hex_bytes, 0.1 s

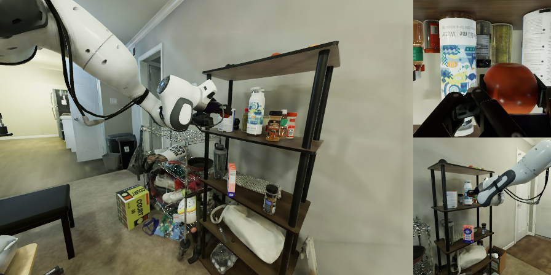R 98 10 693, 71 25 66, -69 1 73, 53. Camera 124, 1 20 98, 100 -5 0

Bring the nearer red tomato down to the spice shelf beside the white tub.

83780A8947EA801809DA0
